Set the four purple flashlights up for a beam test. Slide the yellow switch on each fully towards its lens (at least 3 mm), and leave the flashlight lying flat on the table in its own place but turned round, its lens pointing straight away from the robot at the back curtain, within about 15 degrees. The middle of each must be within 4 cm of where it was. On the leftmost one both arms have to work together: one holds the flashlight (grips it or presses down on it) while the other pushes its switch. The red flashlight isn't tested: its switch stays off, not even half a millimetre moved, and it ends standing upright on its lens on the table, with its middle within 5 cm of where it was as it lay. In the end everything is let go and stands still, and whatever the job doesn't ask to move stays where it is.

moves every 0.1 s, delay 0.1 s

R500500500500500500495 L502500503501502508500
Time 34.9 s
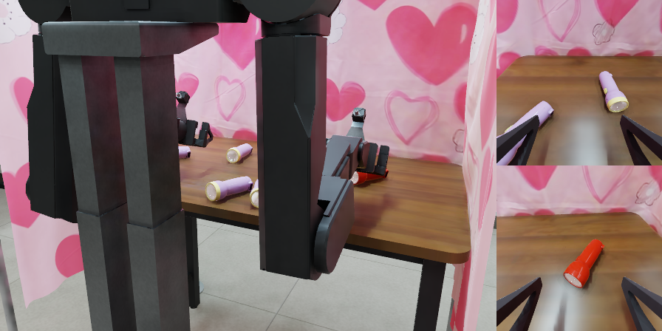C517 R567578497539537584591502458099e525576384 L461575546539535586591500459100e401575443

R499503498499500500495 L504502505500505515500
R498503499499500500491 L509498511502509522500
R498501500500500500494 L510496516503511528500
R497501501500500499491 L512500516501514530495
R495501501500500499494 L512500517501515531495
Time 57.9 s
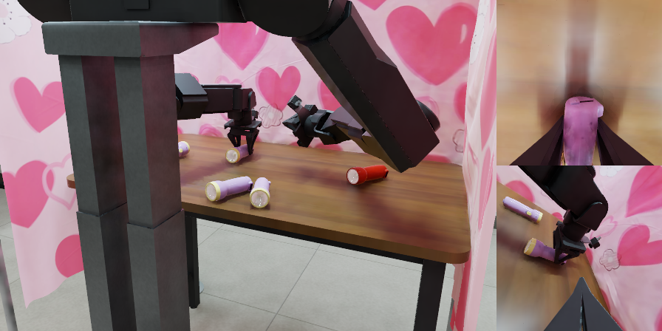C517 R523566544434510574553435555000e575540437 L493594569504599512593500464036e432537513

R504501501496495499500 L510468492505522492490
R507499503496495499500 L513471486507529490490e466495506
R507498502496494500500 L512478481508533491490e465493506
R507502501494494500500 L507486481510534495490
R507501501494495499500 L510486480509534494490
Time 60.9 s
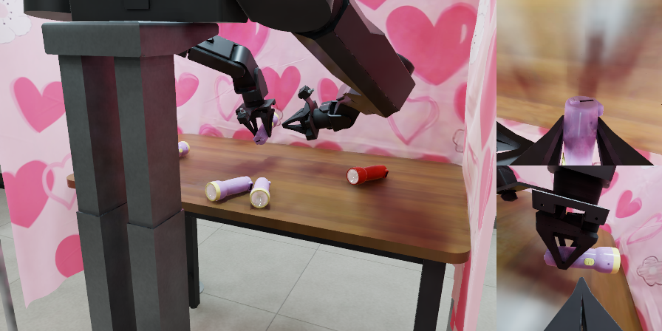C517 R523568547412527539526457587000e569520461 L509577546526596512410520538036e436488528

R494499501 L502499499
R494499501 L502499498
R494499501 L502499498
R496499500 L503499497
L502500497
hold
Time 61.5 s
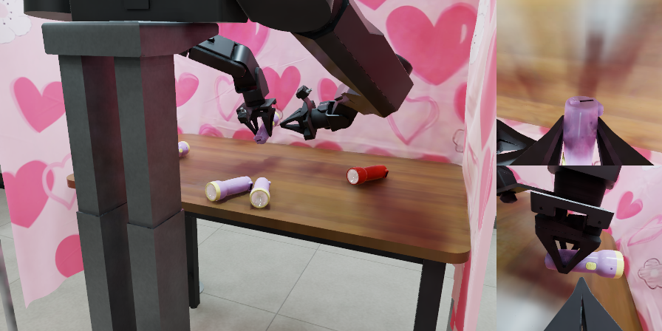C517 R521568547412526539525457587000e568520461 L510576546526596513410519539036e436488528

hold
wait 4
R494499504
R487498508
R480499510
R479499511
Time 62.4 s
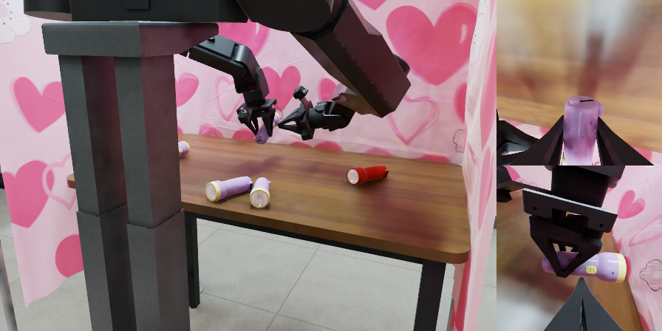C517 R517568548411527537524457587000e566521462 L510576546526596512410519539036e437488528

R488500509
R493500506
R496497508
R498495510 L502499499
R500493514 L502499499
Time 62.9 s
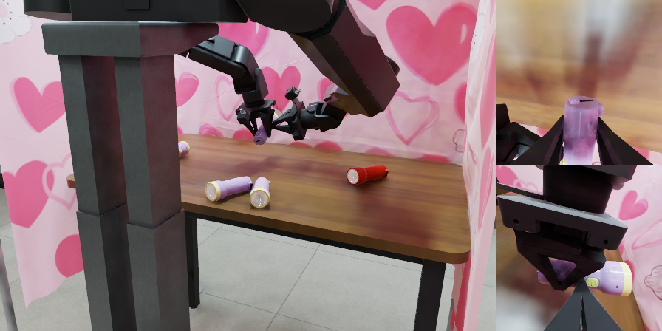C517 R514569551411526538525458587000e562520466 L509577547525596513409518538036e437488528

R502491516 L502500498
R502491516 L502500497
R503491516 L502501495
R504491515 L503502492
R505492513 L503503490
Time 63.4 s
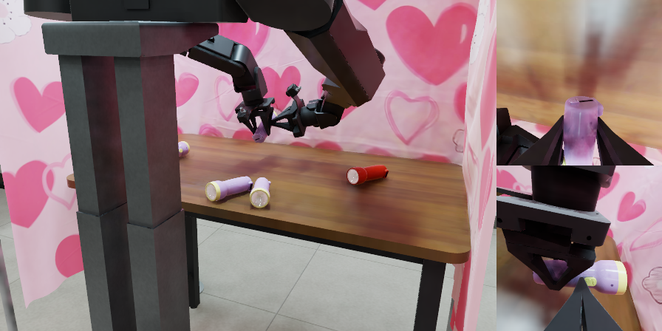C517 R514567554410526536524460588000e557516471 L508576550525596515409518537036e436487528

R505493510 L503503488498503500490
R505493508 L504503488498503500490
R512492504 L504504487498503500490
R518490499 L504504487498503500490
R522490492 L504504487498503500490
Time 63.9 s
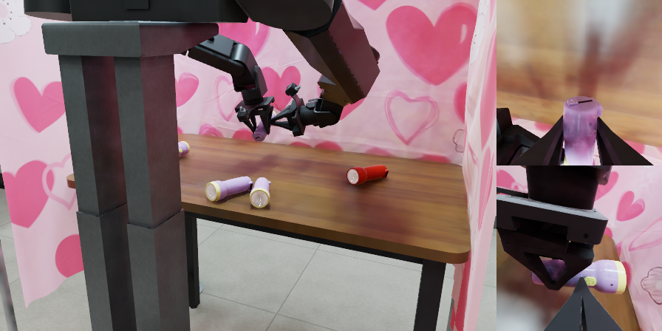C517 R515567555411527537524459588000e557515471 L509575550525596515409518537036e436487528

R526490486 L503504488
R514495488 L501504493
R499498494 L500502497
R491501497 L499502498
R491501498 L499502499
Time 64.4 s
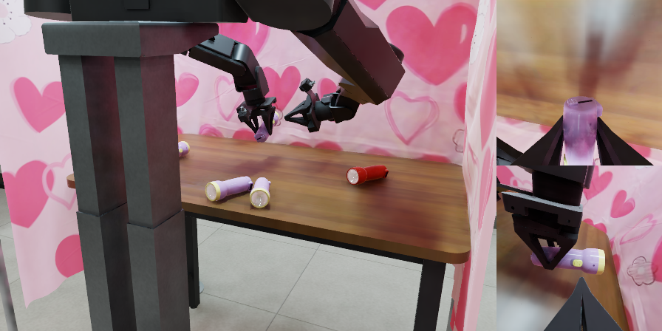C517 R524564552412528540525456586000e565515466 L510575547526596513410519539036e437487528

R493500498 L499502499
R495501499
R498500499
hold
hold
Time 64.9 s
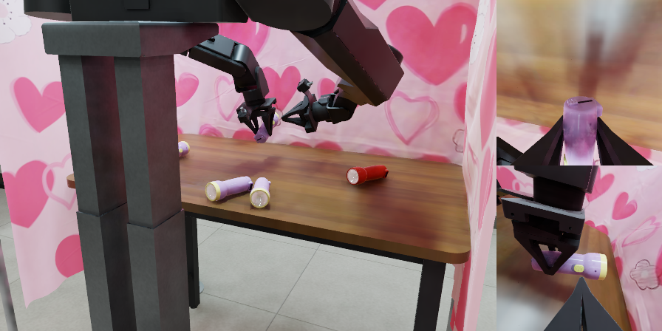C517 R522564552412527539525457587000e565516466 L510576547526596513410519539036e436487528

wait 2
R507498497 L494501502499501501490
R515495494 L487501504498502503490
R518494494 L472503512495502508490
R521495496 L458506522494502512490
R514495499 L455508537494500515490
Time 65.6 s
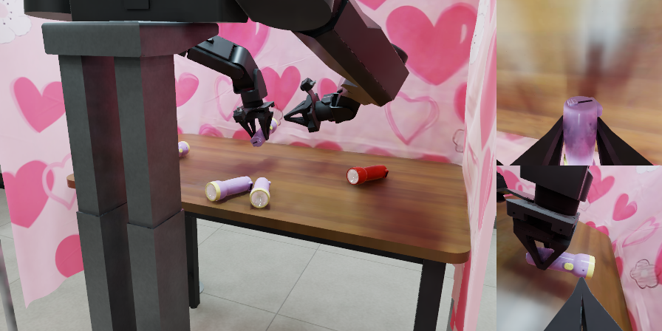C517 R526563550412527538525458587000e567515465 L503579542518598499412516544036e437487528

R507494500 L457510545494498517490
R505496501 L468517543497496515490
R505496501 L481521533498497511490e516524496
R506497501 L490523522500498507490e510530497
R506497502 L493527511498495503490
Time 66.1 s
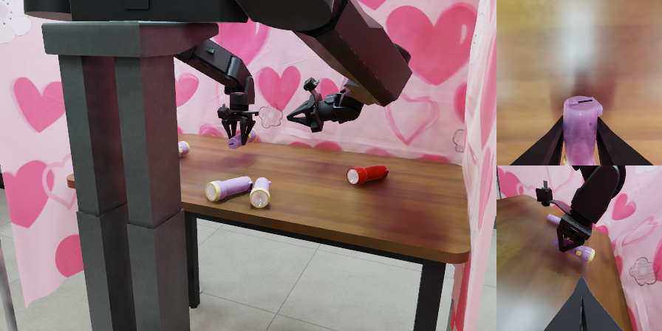C517 R526563549411526538525458587000e568515464 L489588555496599488410501543036e441490527

R506496501 L496518509500497502490
R506497502 L500510511502498501490
R506497502 L499506510
R504497501 L497507508e497512499
R503498501 L497505507e496510500
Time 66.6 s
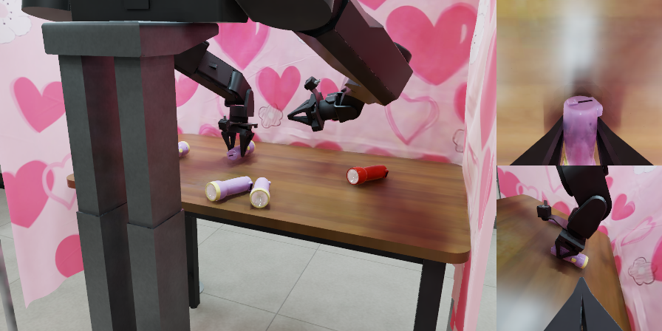C517 R527562550411526538525457587000e568515464 L489594556494599487409500542036e444497526

R502500500 L499502504500497499490
L495500506501498500532
L495500506501498500532
L496500505500498500524
L497500505500498500505
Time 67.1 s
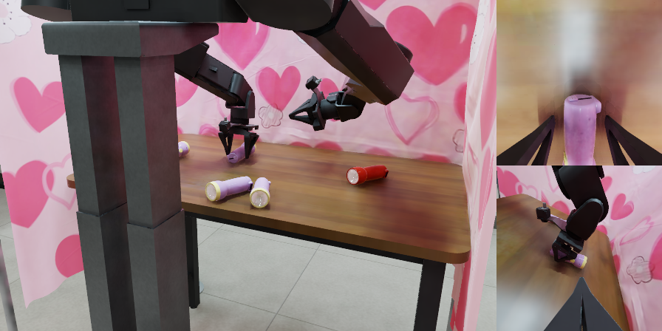C517 R527562550412526539525457587000e569515464 L489595556494599488409500542066e443500526

L496500505
L497500503
L498500501
L498500502
L498500502
L498501501
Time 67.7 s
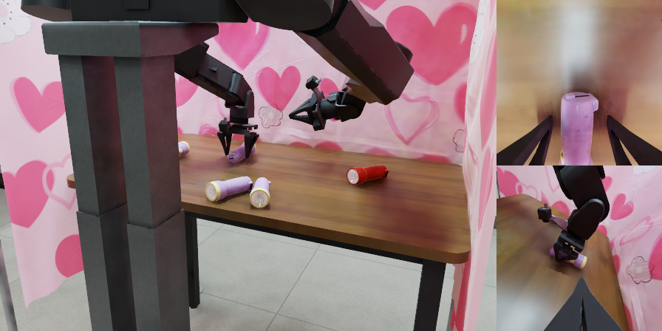C517 R527562550412526539525457587000e569515464 L489594557494599488409500541066e443500526

hold
hold
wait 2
R500501498499499500514 L500488500
R500501497499499499509 L501476499
R496506483498497491516 L501471499
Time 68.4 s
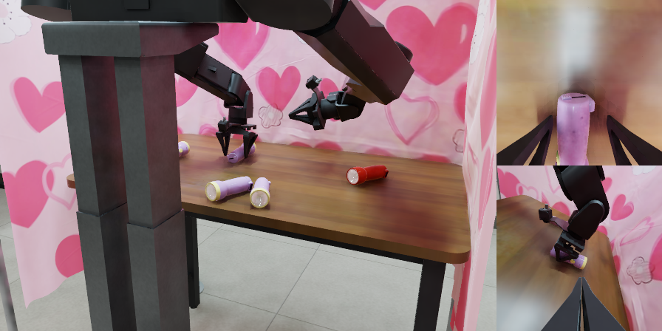C517 R527561549411526538525458587009e570515462 L486594557493599487408499539066e442498526

R490510468496494485508 L506468501
R482506456498491485514 L506474497498501498490
R474510453498491485510 L504479493496499498490
R464510451499488485514 L502483494495497497483
R463507453500487484510 L502483494494496496489
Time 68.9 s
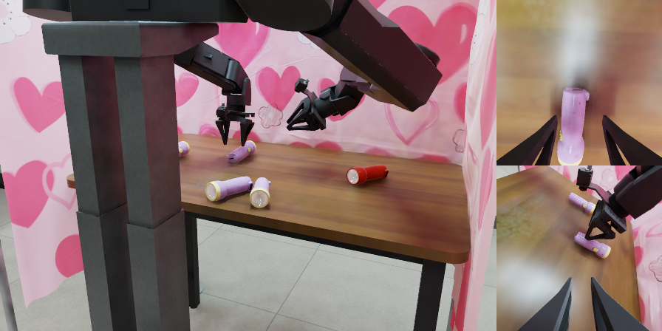C517 R522567533423557528503459591026e578516453 L487584555496598481406503535050e437493527

R465507455500486483514 L501485492493495496483
R466509455500485483510 L500486491492494496490
R467512456498484482515 L500487489490493495483
R467515456496483481510 L500488487488493494489
R466516459495483482514 L499489484486492495483
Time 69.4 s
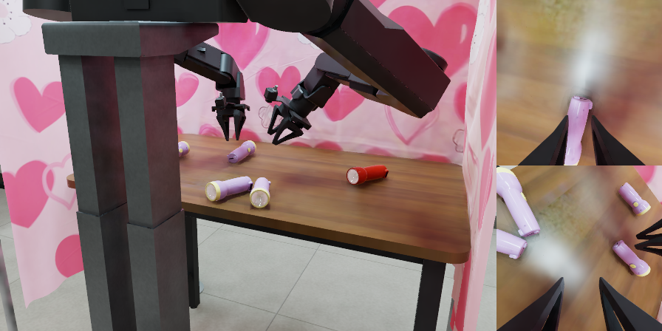C517 R512573514445583511469467589047e578518452 L486579551508593465403516520021e431493528

R462513463495481484510 L498490482485490495490
R467514465494481484515e478488530 L497491477482489495484
R472514467492482484510e476480534 L495490475479489495490
R484511475494483483506 L495488476479490495500
R483508482494486489500 L496488477480490496500
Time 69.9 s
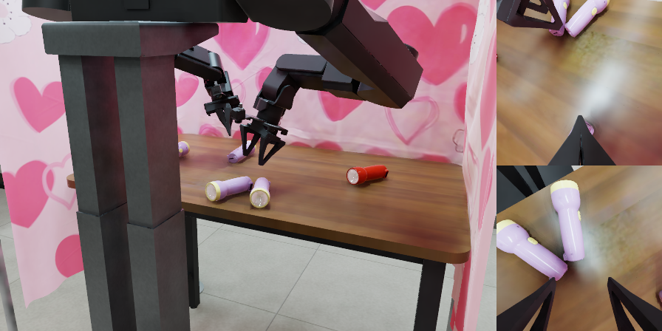C517 R499579497471595488438490578064e569514463 L484573541527575439404527490000e423495529

R488509486494491493500e480480522 L497490481484493497500
R495508492496496494500e486477518 L498492484488497498500e496498500
R504502499499498495500 L501495489494500499500e502496501
R501502500 L498500496500502502500
R499503500 L501498499502502501500
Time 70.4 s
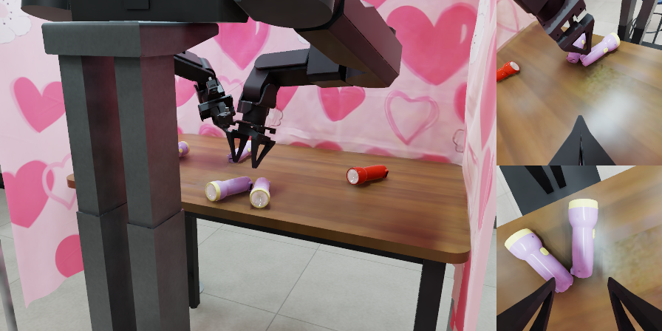C517 R496581493480596481430500571064e563507471 L483571535537560429407527475000e419497528

R499503499 L501497499
R499503500 L501497498
R499503500 L501497498
R499502500 L501497499
R499502500
